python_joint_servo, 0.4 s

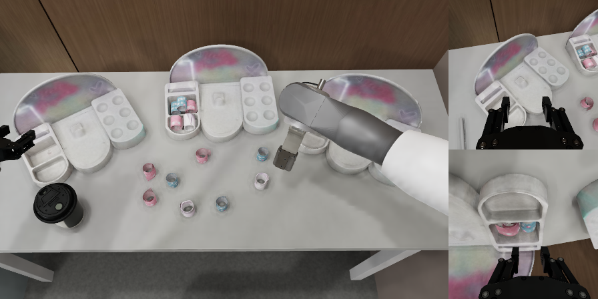R joints 92 29 -111 -73 -32 -5 62, 611 -232 79, 50 -24 -83, 46 89 1, 30. L joints 4 52 -24 -119 -59 64 -4, 479 368 230, 81 -17 -56, -21 -98 -1, 46. Camera 122 -23 833, 46 0 -89, -1 -100 -1
right.servo_j([1.605, 0.503, -1.931, -1.276, -0.556, -0.095, 1.079])
right.gripper.move(0.030)
left.servo_j([0.070, 0.902, -0.422, -2.072, -1.029, 1.123, -0.065])
left.gripper.move(0.046)

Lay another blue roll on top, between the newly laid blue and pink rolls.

right.servo_j([1.559, 0.548, -1.724, -1.134, -0.140, -0.079, 1.157])
right.gripper.move(0.045)
left.gripper.move(0.045)
